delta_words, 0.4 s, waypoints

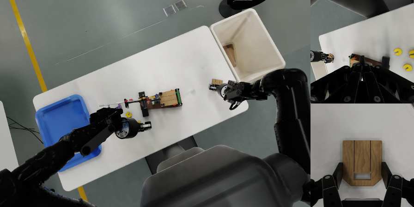R 374 913 214, 6 92 38, 99 0 -17, 63. L -31 688 -23, 51 86 -2, -84 50 -19, 0. Camera 926, 0 99 12, 100 0 0

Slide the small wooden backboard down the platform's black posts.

R up 12 tipaway 0 close 40 L left 1 away 1 tipaway 0
